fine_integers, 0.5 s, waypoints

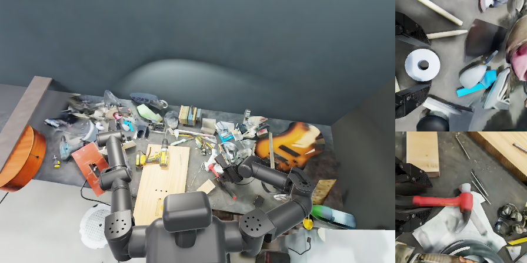R 326 -184 25, 12 28 -95, 58 -80 -16, 43. L 603 463 16, 36 8 -93, 21 -98 0, 76. Camera 32 -40 1308, 44 -1 -90, -3 -100 0
32638,-18397,2478,-27585,-8627,-2956,4295,60310,46320,1554,-30252,-3256,-5840,7628

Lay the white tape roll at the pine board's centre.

32556,-18386,2505,-27652,-8392,-2976,3941,60310,46320,1554,-30165,-3424,-5912,7263
